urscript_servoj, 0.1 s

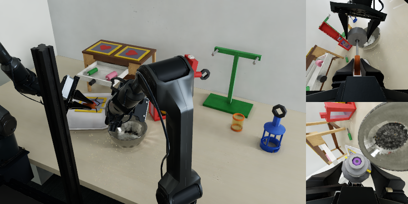R joints 62 96 -46 62 -12 62, 262 45 122, 54 55 -64, -70 -12 -70, 72. L joints 6 84 -16 80 -52 13, 249 150 119, 48 -72 -49, -79 -12 -60, 16. Camera -442 -448 706, 75 37 -54, 44 -90 0
servoj([1.0782, 1.6750, -0.8094, 1.0755, -0.2057, 1.0786]) # right
rq_move(71) # right
servoj([0.1052, 1.4605, -0.2834, 1.3907, -0.9055, 0.2191]) # left
rq_move(215) # left

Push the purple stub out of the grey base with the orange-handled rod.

servoj([1.0680, 1.6726, -0.8075, 1.0342, -0.1932, 1.1135]) # right
rq_move(175) # right
servoj([0.1091, 1.4518, -0.2830, 1.3974, -0.9083, 0.2106]) # left
rq_move(255) # left
